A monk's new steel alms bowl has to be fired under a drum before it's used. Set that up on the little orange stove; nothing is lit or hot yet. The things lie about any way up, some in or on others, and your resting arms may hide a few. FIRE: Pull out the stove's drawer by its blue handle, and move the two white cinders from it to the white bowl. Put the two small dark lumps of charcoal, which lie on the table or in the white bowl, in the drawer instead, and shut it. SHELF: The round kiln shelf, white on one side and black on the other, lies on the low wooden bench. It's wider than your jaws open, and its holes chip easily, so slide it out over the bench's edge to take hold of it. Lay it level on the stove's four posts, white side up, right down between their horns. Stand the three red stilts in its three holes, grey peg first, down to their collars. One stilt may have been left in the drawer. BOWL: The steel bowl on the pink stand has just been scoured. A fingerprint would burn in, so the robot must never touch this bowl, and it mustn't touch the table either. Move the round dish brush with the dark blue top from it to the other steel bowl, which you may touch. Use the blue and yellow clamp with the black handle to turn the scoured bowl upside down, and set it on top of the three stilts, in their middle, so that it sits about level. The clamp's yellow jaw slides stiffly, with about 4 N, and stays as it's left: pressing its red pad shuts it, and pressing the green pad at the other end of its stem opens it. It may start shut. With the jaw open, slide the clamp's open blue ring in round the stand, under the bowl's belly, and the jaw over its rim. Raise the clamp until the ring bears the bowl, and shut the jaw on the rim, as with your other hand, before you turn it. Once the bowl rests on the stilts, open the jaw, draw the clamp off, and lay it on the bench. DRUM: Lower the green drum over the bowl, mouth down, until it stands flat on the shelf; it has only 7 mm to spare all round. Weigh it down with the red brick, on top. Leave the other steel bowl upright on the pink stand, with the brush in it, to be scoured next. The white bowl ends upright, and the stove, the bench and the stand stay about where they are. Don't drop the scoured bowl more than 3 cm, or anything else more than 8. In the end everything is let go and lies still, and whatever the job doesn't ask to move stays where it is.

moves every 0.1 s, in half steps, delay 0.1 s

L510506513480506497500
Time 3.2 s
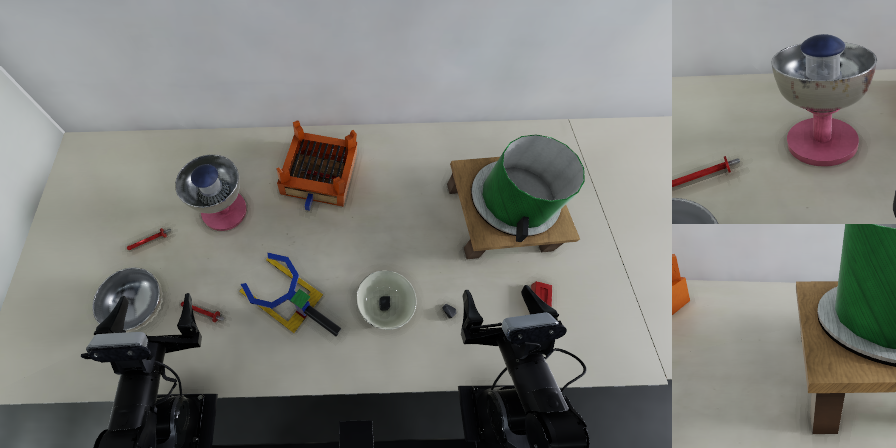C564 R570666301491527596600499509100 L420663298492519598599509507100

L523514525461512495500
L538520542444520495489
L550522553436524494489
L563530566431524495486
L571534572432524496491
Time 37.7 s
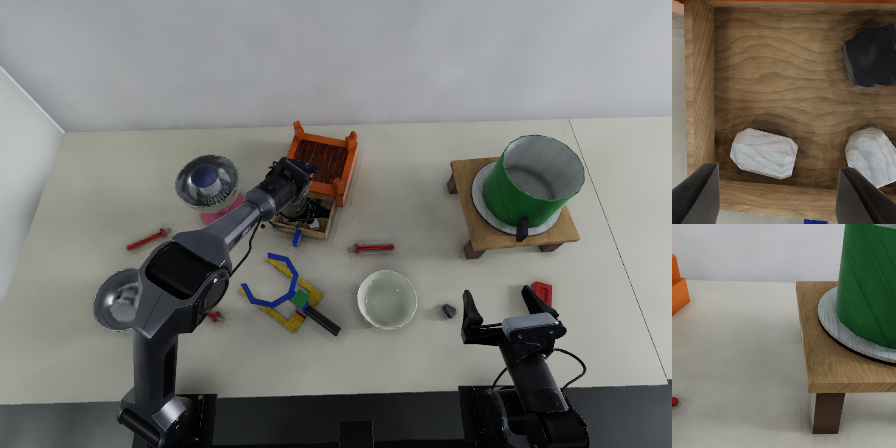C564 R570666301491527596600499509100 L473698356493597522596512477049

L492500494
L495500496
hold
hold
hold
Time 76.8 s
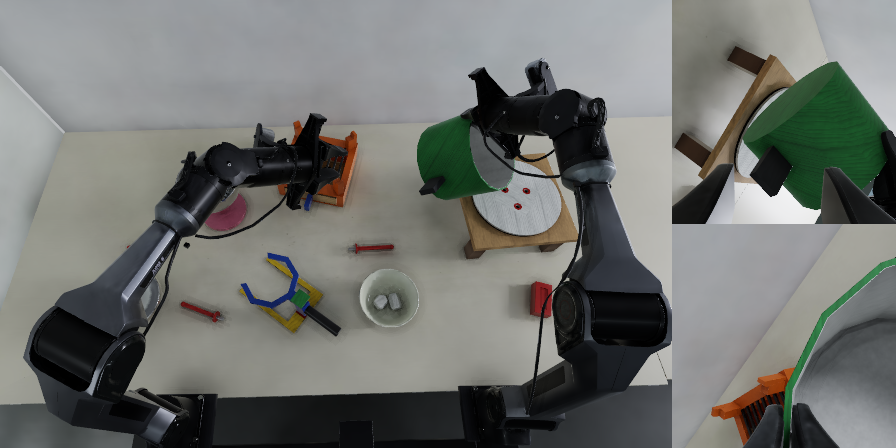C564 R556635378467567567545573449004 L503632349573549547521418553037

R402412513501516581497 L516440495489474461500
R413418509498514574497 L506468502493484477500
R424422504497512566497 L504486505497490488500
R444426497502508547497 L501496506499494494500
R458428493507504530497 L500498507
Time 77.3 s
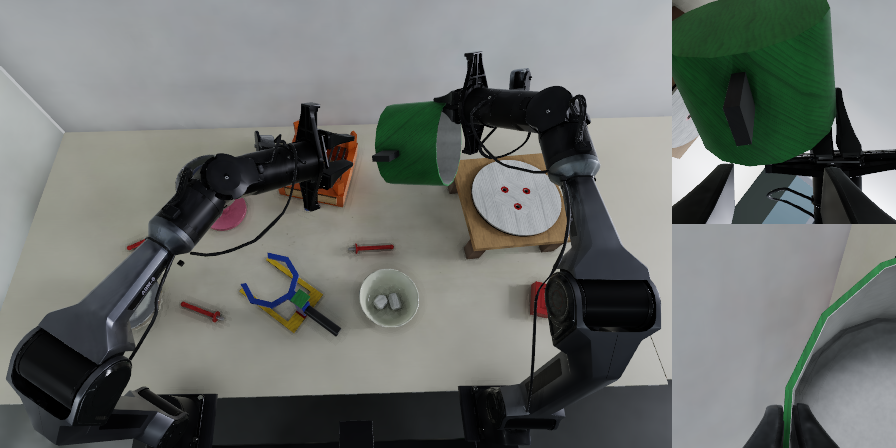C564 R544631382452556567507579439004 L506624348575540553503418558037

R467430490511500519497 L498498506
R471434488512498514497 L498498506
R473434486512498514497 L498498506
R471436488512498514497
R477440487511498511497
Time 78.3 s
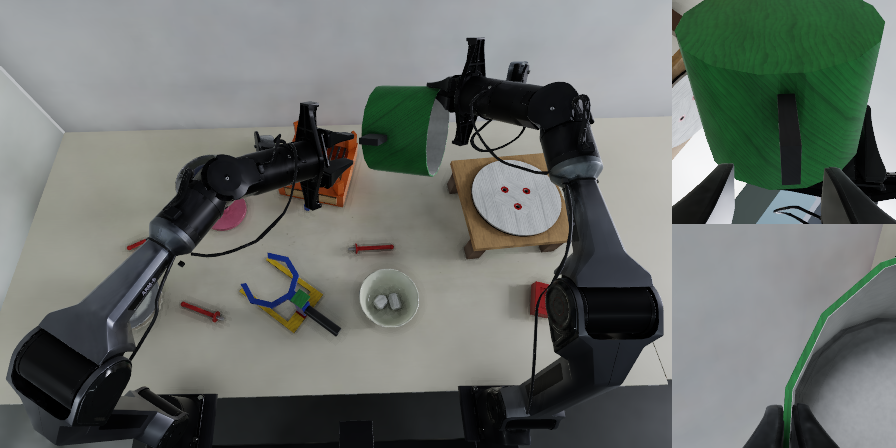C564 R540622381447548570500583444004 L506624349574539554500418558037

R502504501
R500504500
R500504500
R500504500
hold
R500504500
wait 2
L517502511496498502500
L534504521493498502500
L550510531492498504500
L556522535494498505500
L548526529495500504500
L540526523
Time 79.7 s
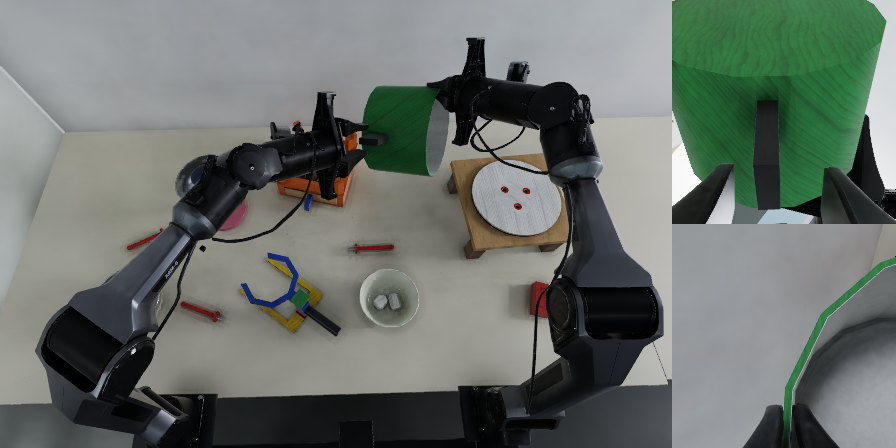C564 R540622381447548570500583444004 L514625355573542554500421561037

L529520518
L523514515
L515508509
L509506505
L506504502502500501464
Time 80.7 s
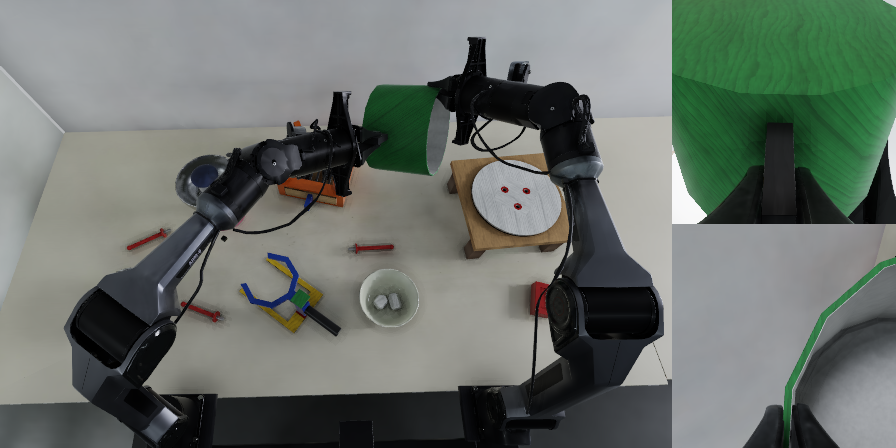C564 R540622381448547571500583444004 L518628357573542554499422563011

R497504498
R497504498
R497502498
R497502498
R497502498
R497504498
R497502498
R497502498
R497502498
R497502498
R497502498
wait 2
R498500499498500499531
R498500499498500499531
R499498502500500500522 L500498497494498495490
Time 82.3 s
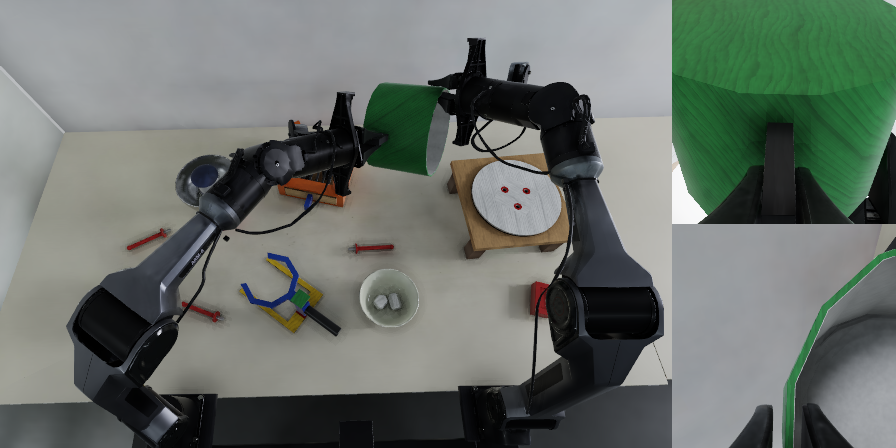C564 R540623380447549569500582443021 L518629358572543554505419558011

R507492508 L497490498487494487490
R507492508 L496488499487494487490
R508494506 L496488499489494489490
R508496506 L496490499492496491490
R522486491 L494490501495496494490
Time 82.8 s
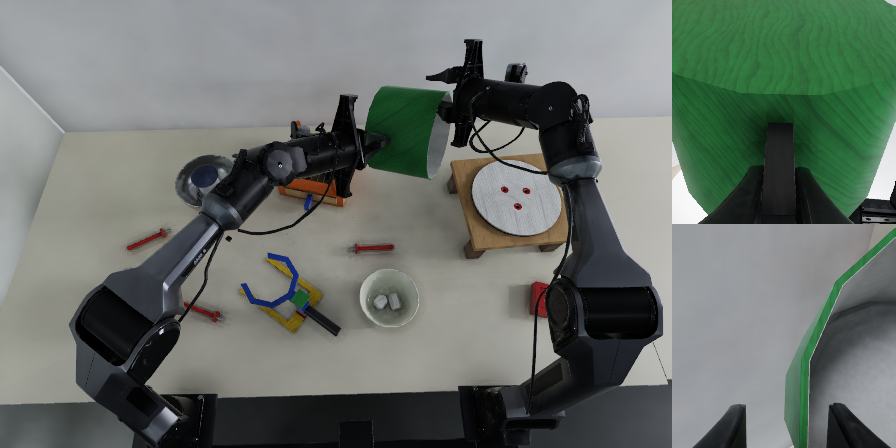C564 R539623380447549569501582442034 L519630357572544553504420560011

R534478476 L493490502
R548470451502502497500 L494492501
R556468430500500493500 L497492500
R553506412504490472500 L474480505513496503490
R548542401507482452500 L453470509522492507490
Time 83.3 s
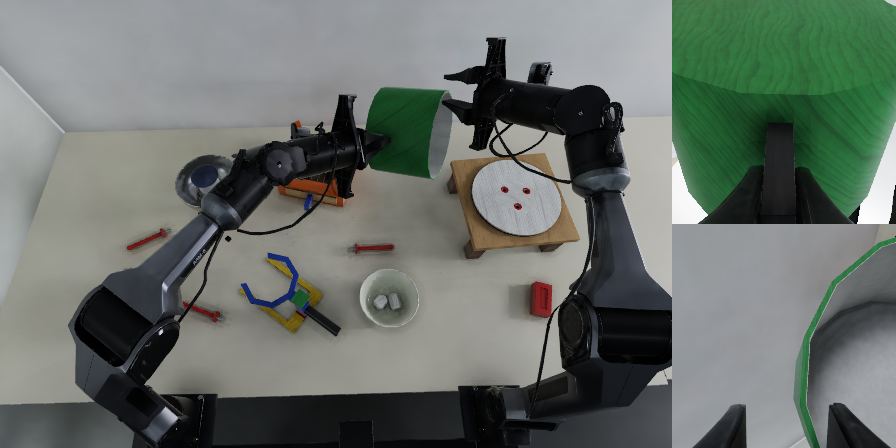C564 R547616371448548571504584446034 L518629357573543553502421561011

R545572396510476435500 L418462515536486512490
R549584394510472427500 L393456521547480518490
R551584395512472426500 L376464523550476523490
R553584395515472425500 L370470524548472527490
R552582396516472424500 L368484524542470530490
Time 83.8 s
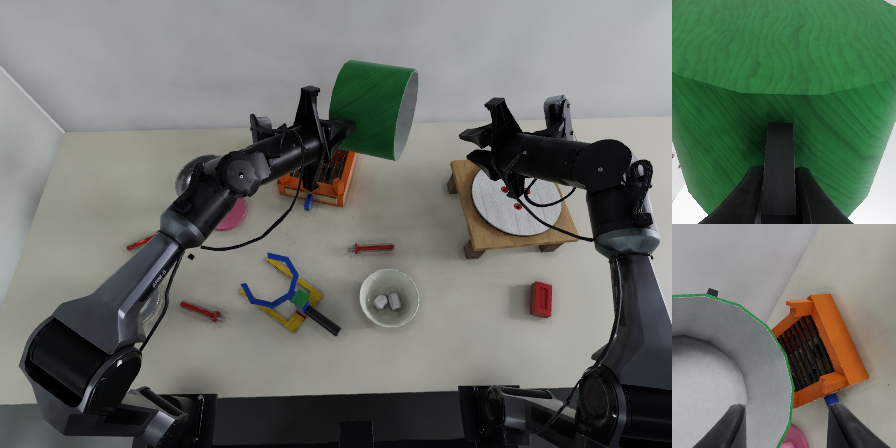C564 R554629351459562567547577457034 L501622359564535569505409541011

R552578399519474423500 L367492522538470532490
R554576400519474423500 L365502522536468535490
R554576400517472425500 L365508522534468538490
R551574401517472425500 L365514522528468539490
R550574399517472425500 L364518519524468541490
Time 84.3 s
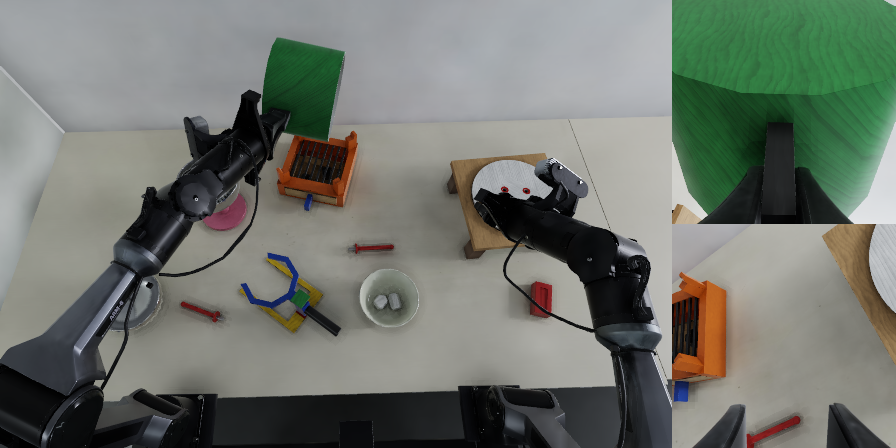C564 R565646326481570569588543481034 L472621363540527588519404521011

R548570405516474427500 L365524518521466541490
R545566411515474431500 L367528516517466543490
R537552432511480446500 L368534517514466544490
R528538451509486459500 L369536516510468546490
R517520475505492476500 L371538514506468545490
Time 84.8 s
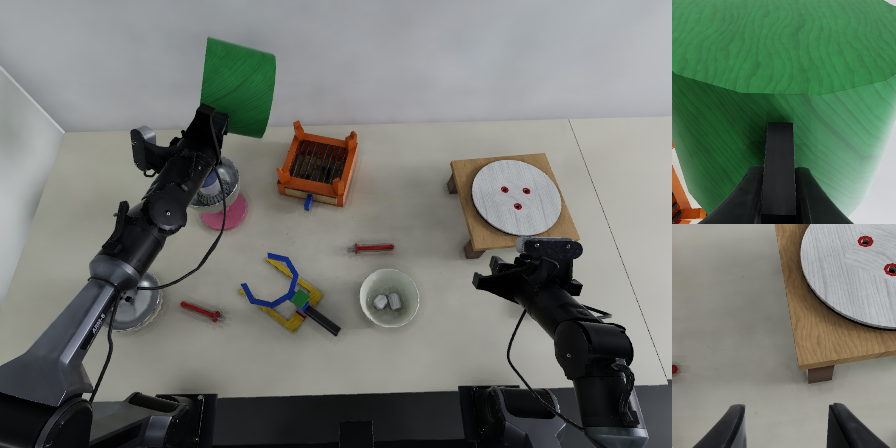C564 R572657310496567574600507499034 L448627366516525595538409518011

R513512490503498487500 L371542514503466545490
R507508498 L373548514499468544490
R506506499 L375558515496468545490
R506506499 L377566516490470545490
R506506499 L378570514487470546490
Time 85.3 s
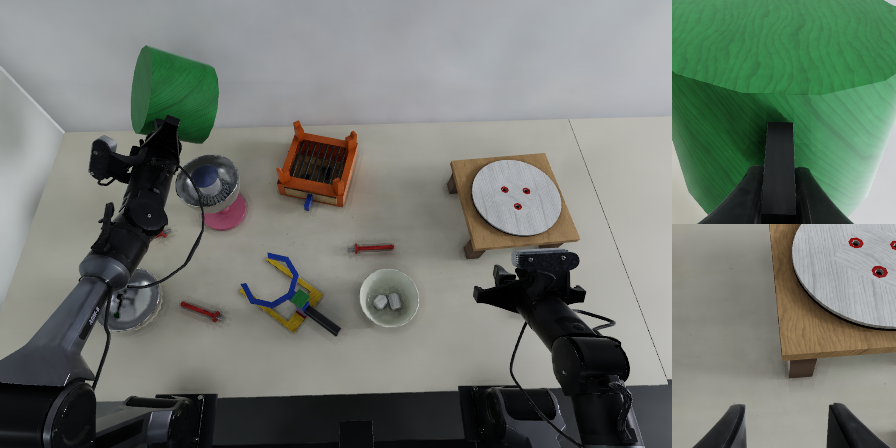C564 R573658308499566575600499502034 L422635368488525596555421527011

R504506501 L382572513483472548490
R503504500 L383574511482474547490
L386578511477474546490
L386582511476476545490
L391584510475478546490
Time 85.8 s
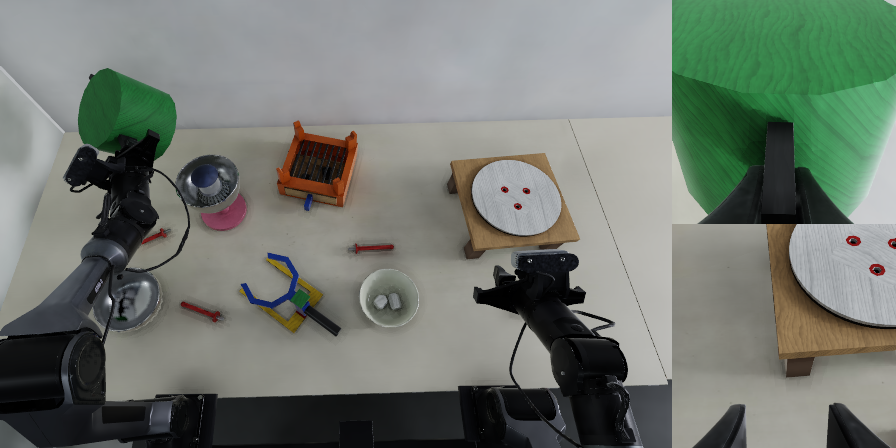C564 R574659308500566575600498502034 L398650370464530588568444547011

L393580511476480545490
L397580512475482546490
L402580513472484546490
L405584512470486545490
L409588510469488544490
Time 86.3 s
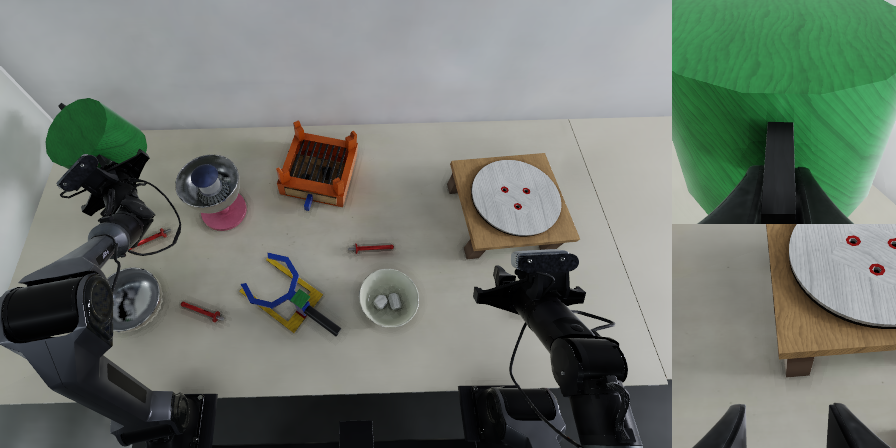C564 R574659308500566575600498502034 L375670372443534575572477565011

L425584508474490538490
L442582506479492534490
L468568506487496523490
L485556506495500516490
L495538506500502510490
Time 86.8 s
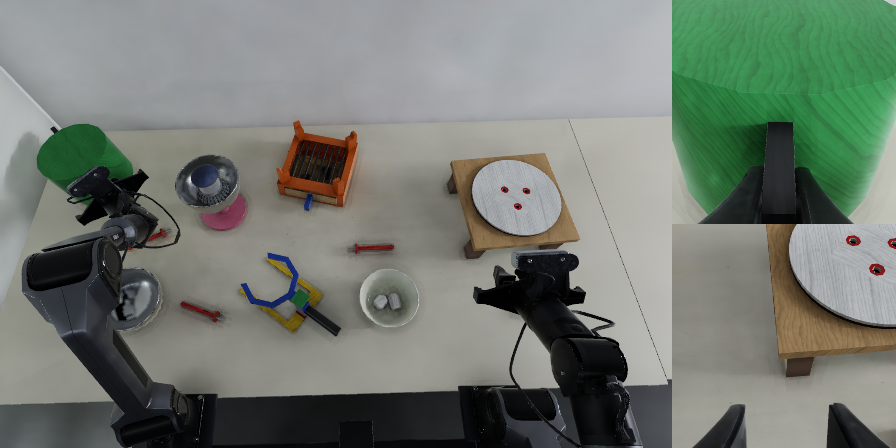C564 R574659308500566575600498502034 L364686372434535567570497571011

L498526506501502508490
L498512503502502507490
L498502503502502507490
L500500503502502507524
L499500502501502506524
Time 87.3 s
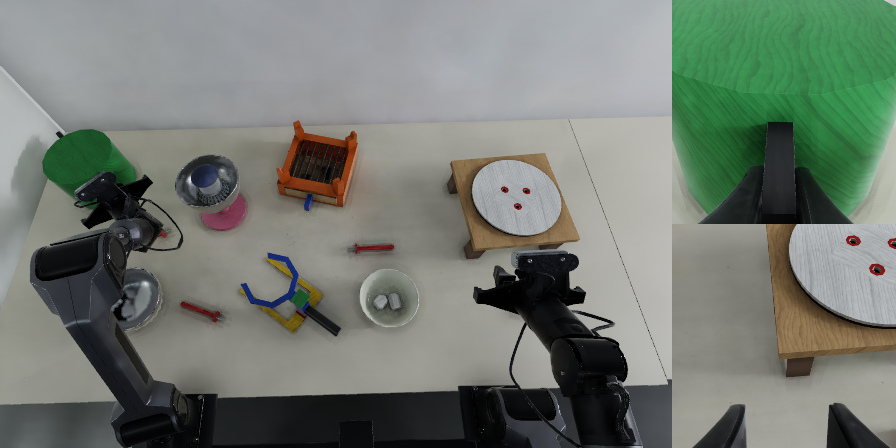C564 R574659308500566575600498502034 L364690372434534567571499571014

L499502502501502506518
L503512500
L502514497
L502516497
L501516496
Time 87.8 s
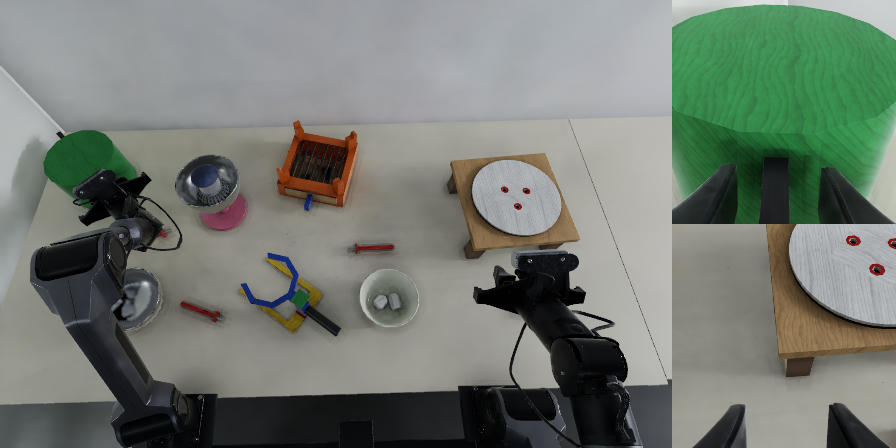C564 R574659308500566575600498502034 L363688373433530568571500570034

L501514496
L501510496
L501506498
hold
hold
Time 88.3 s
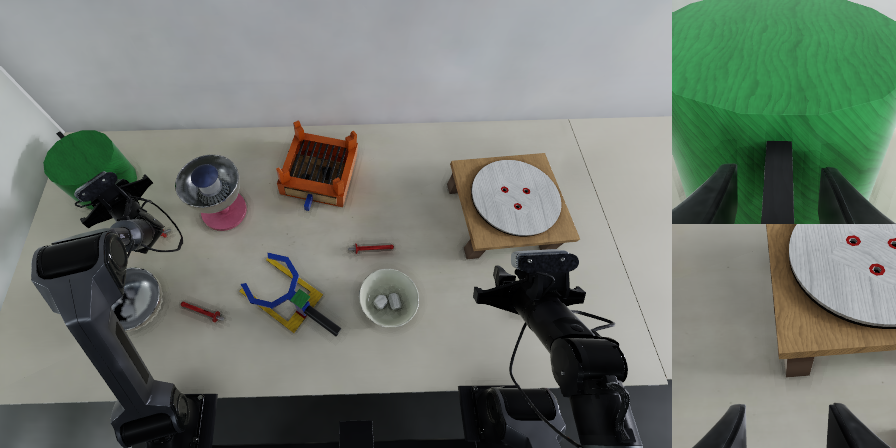C564 R574659308500566575600498502034 L363690373433531568571500570034

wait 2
R517504518497508510500 L519492485
R536510535494518521500 L537486468
R561518565489530537490 L555464449
R577518587488538549490 L565440442
R590518602487546556487 L557400448
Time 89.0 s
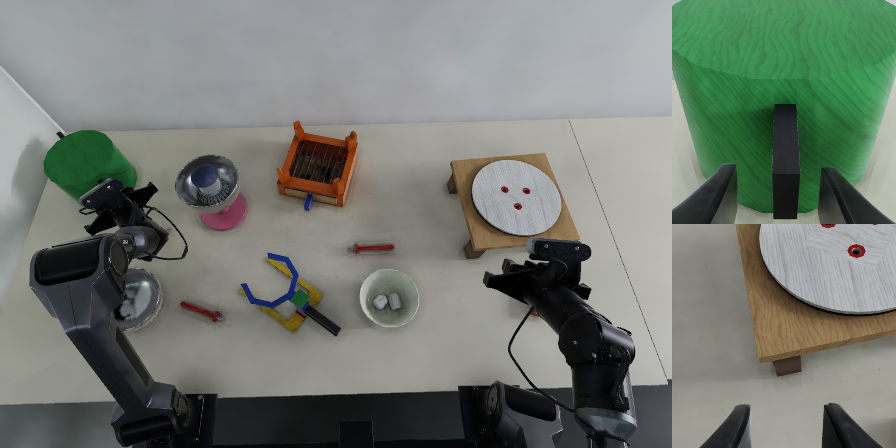C564 R580663313500571570599511489028 L369689366434533567572502570034

R595520609486550560492 L545374454503500500500
R600522610487552563489 L545360471504502498500
R598524608486554565492 L556366483506506495500
R595524606484554566493 L578386510516514492500
R591526605483552568500 L596398533526522490500
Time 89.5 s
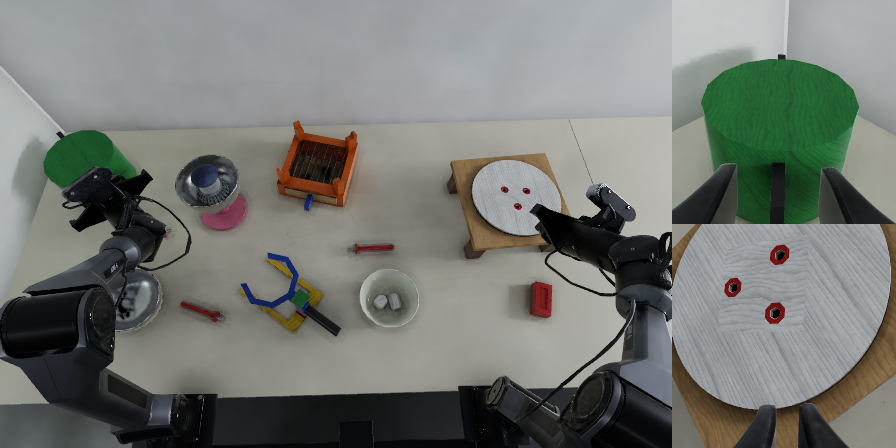C564 R603669338493578562572547449006 L379661359434528570572498569034

R591526605482552569494 L615414551534530486500
R590526602482552569500 L626426559538534484500
R584524597482550567500 L636438559539536479500
R579522588481546564500 L643442557539538479500
R558516565485536552500 L645448548534538478500
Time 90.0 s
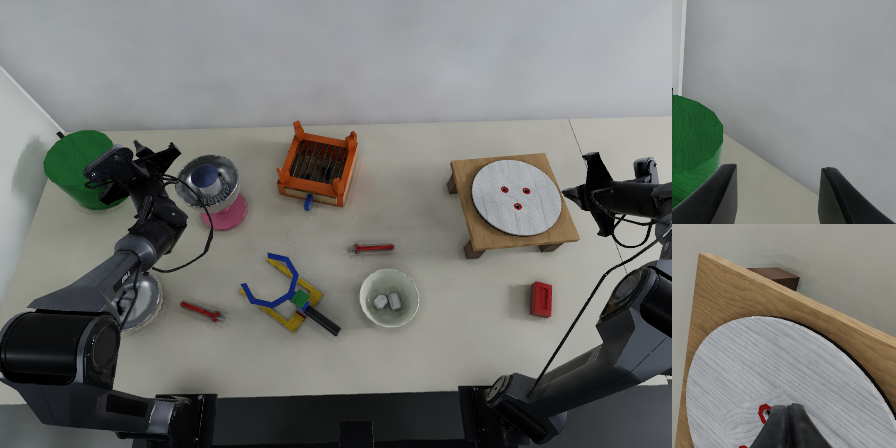C564 R623674361482579558522561424000 L404647371453516587583474550034

R541514545488526539500 L645454544531538479500
R519508522492512524500 L648464538528540476500
R505502506496504512500 L648470533527540475500
R497500498498500506500 L653476527522540474500
R496498495 L654480523520540475500
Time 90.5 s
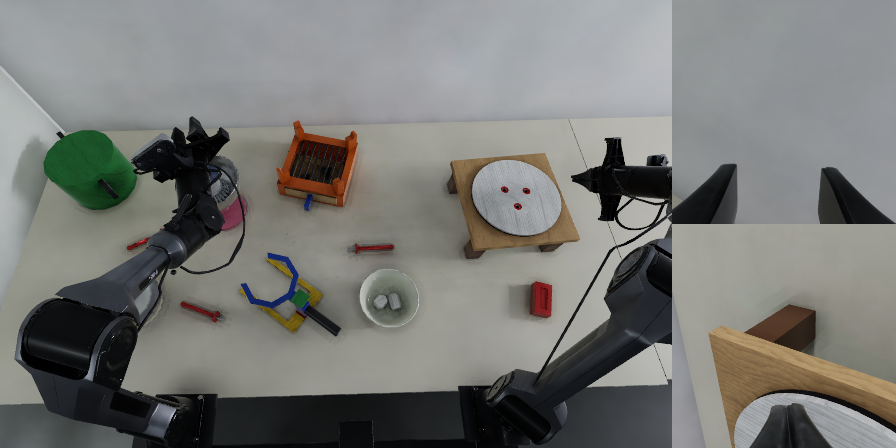C564 R629676368477579557503559420000 L430642378476505597586455523034

R498498496 L655484516518542473500
R496500495 L654488513516542472500
R498500496 L654494507514542473500
L654498503511542473500
L654504497509542472505
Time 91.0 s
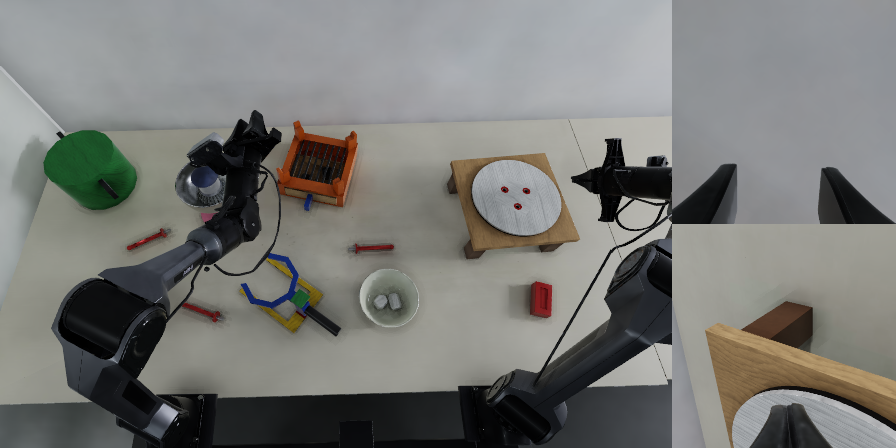C564 R628676367476579557503559419000 L461642381504497600578438495034

L655506493506542472505
L654512487505542471500
L652514483502544471500
L648520478499544472500
L649524473498544470500
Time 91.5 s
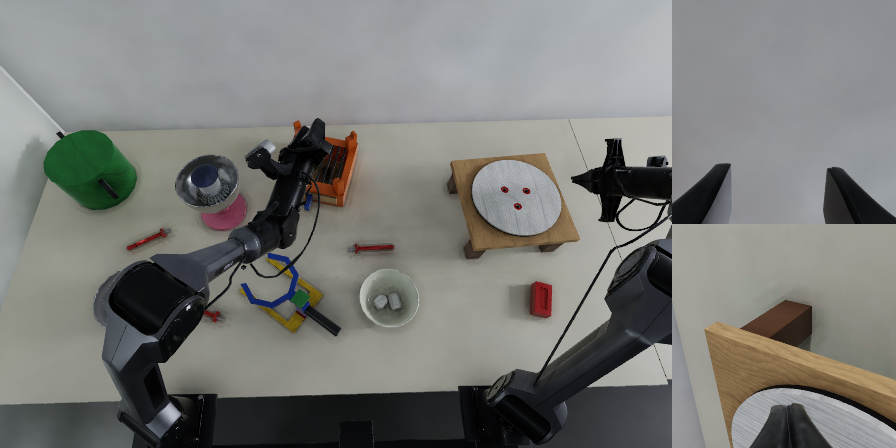C564 R628676367475579556503559419000 L495647379534492594557423473039

L646530468495544471500
L645534463492544471500
L640538456489544471500
L635542452488544473500
L630550446485544473500
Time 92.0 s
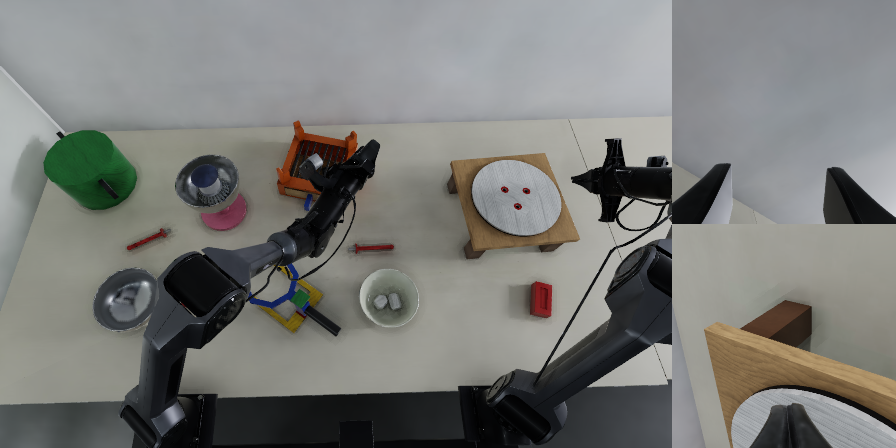C564 R628676367475579556503559419000 L520656373555490583534412467039

L625554442482544474500
L618562435478546476500
L610566429474546478500
L596568425472544481500
L587570423469542484500
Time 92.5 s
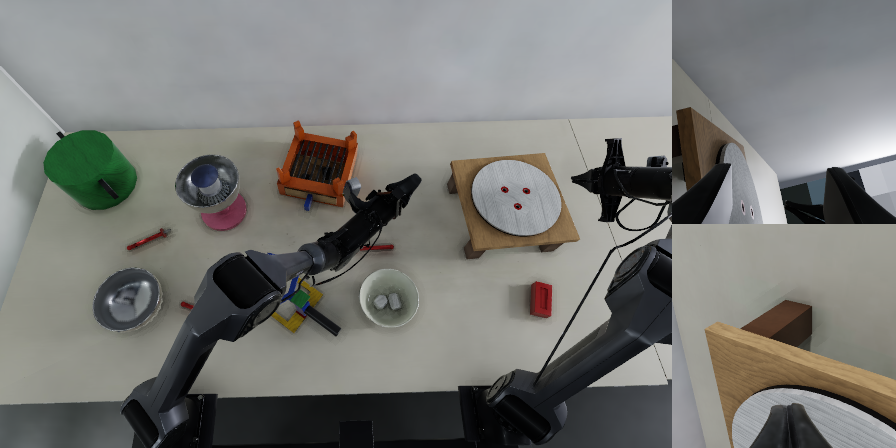C564 R628676367475579556503559419000 L545673359578493563508403479039

L568562428471536488500
L554554436475530490500
L537538448480522493500
L529526459485516493500
L520508475494510495500
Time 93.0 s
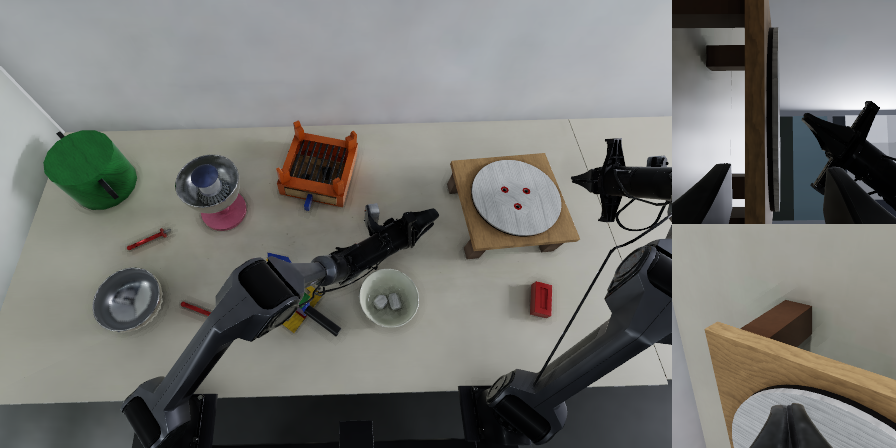C564 R628676367475579556503559419000 L554686347588499548500400498039

L514498485498506496500
L509492492
L509488495
L509486495
L508488496
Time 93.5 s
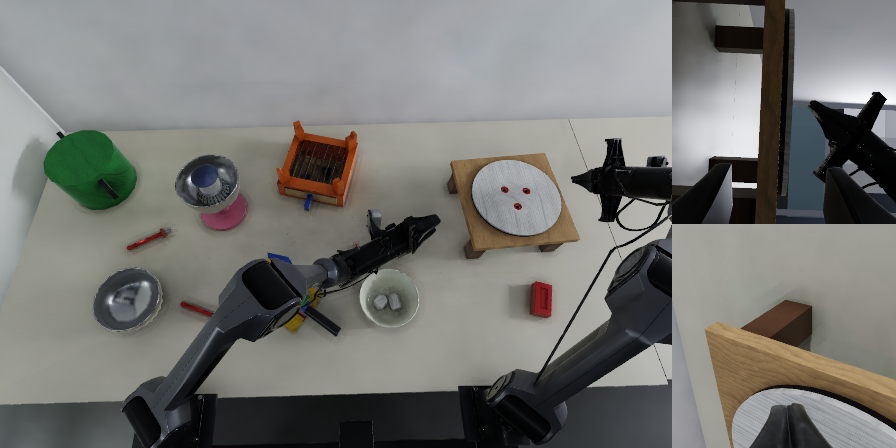C564 R628676367475579556503559419000 L555687346588499547499400501039

L506490495
L505492496
L502496497
hold
hold
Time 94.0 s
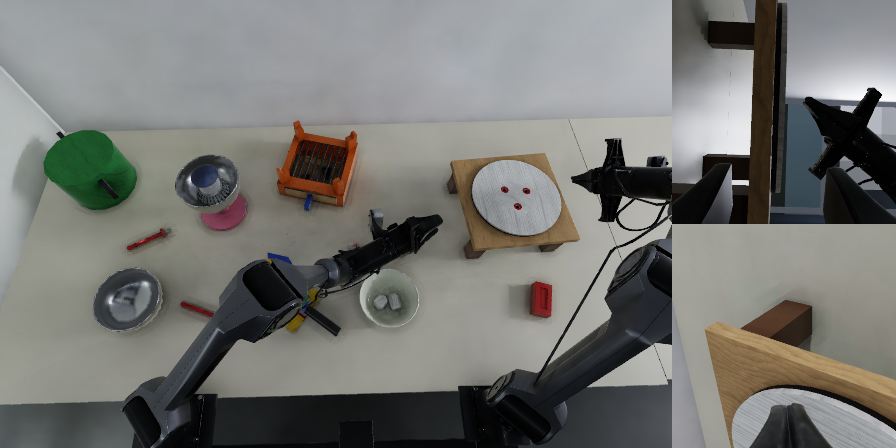C564 R628676367475579556503559419000 L556686345589498546498400500039

hold
hold
R496520502
R492542501
R490556500
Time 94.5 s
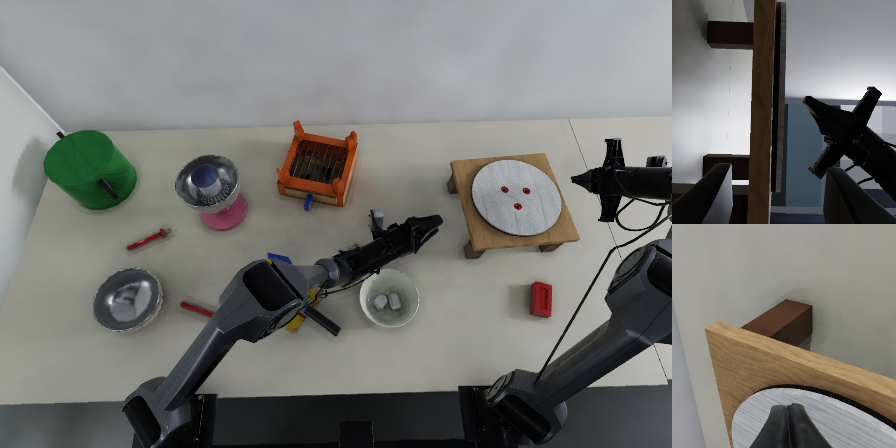C564 R628677367474578556503559419000 L556686345589498546498400499039

R492562501
R489548501
R486534502
R474520500
R463512502
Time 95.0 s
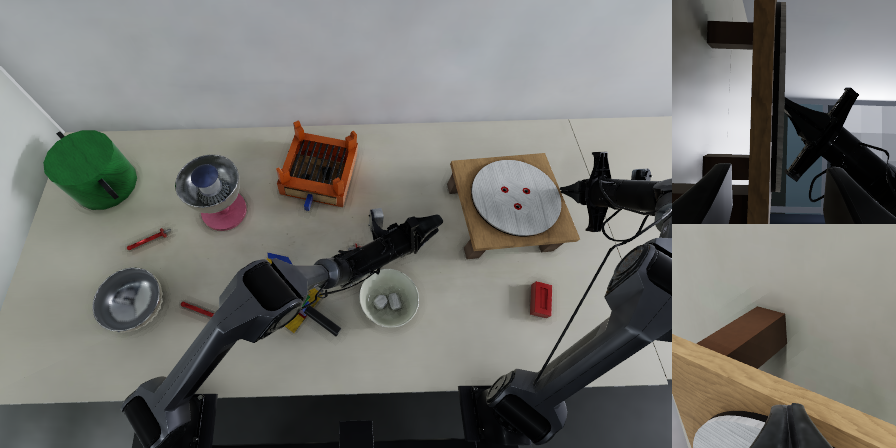C564 R626686366474579556502559419000 L556686345589498546498400499039

R456504501
R453500499
R447502497
R445504496
R444504497
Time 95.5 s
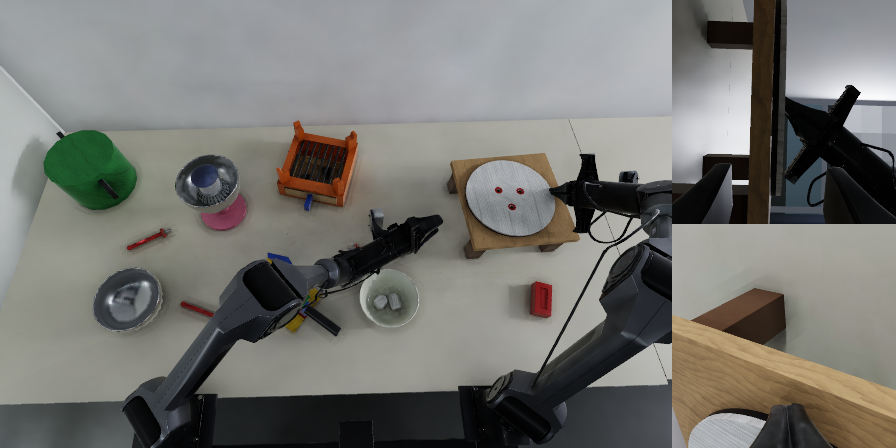C564 R620686366476578557502559420000 L556686345589498546498400499039

R445504496
R445504496
R444506495
R445506493496496502500
R448506493
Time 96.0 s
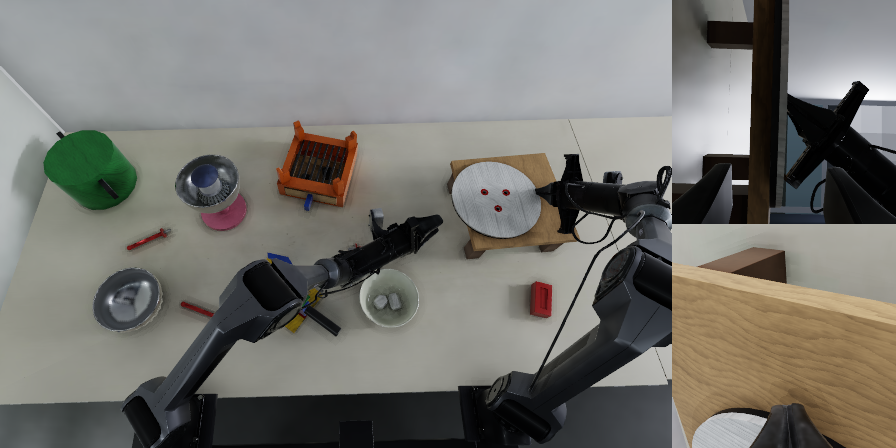C564 R612686366476578558502560420000 L556686345589498546498400499039

R462506494
R474506495
R484506495
R485506496
R484506495
R484506495
